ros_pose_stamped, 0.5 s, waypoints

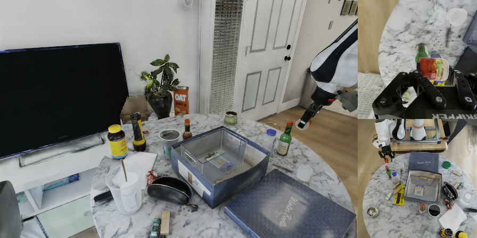R 401 -269 196, 27 -3 -96, 4 100 -2, 52. Camera 252 595 587, 65 -61 -45, -69 -72 -2
pose: {position: {x: 0.4011, y: -0.2689, z: 0.1961}, orientation: {x: 0.017, y: 0.991, z: -0.014, w: 0.134}}
gripper: {position: 0.0522}

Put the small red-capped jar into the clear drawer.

pose: {position: {x: 0.4590, y: -0.2109, z: 0.2431}, orientation: {x: 0.037, y: 0.994, z: -0.055, w: 0.088}}
gripper: {position: 0.0124}
